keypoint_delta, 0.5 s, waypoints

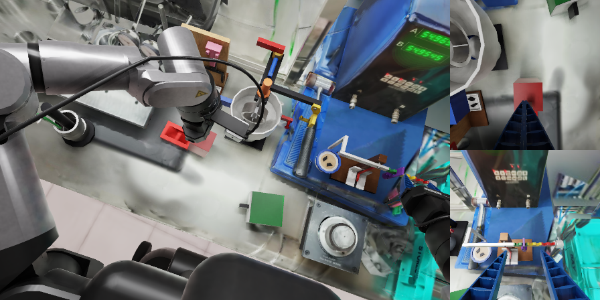R 430 586 91, 23 71 67, 95 0 -32, 49. L -4 726 241, 17 98 -7, -41 0 -91, 0. Camera 882, 6 96 26, 100 -6 0

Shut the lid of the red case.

R501500500494499502503499500 L501503493492502504492502504
